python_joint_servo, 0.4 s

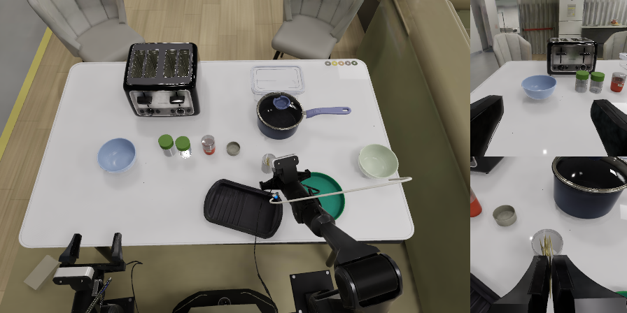R joints 9 90 -37 2 -13 -2, 393 -208 115, 79 17 -58, 22 -98 1, 1. L joints -4 1 3 0 5 2, 186 296 185, 100 -1 -7, -1 -100 -5, 82. Camera 5 -46 975, 45 -3 -89, -6 -100 1
right.servo_j([0.150, 1.563, -0.651, 0.039, -0.219, -0.036])
right.gripper.move(0.001)
left.servo_j([-0.074, 0.016, 0.051, -0.006, 0.083, 0.039])
left.gripper.move(0.082)

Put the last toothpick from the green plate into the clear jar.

right.servo_j([0.153, 1.564, -0.669, 0.042, -0.243, -0.035])
right.gripper.move(0.000)
